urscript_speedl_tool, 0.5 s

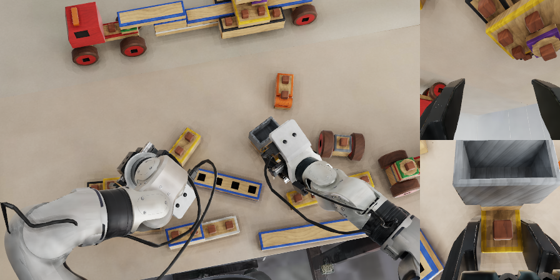R 116 906 280, -43 72 54, 79 1 62, 31. L -137 817 217, -41 87 28, -57 -1 -82, 61. Camera 929, 0 95 32, 100 0 0

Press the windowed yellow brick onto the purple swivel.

speedl(in_tool([0.038, 0.002, -0.036, 0.00, 0.00, 0.00]), a=5) # right
rq_move(255) # right
speedl(in_tool([0.000, 0.000, 0.000, 0.00, 0.00, 0.00]), a=5) # left
rq_move(62) # left
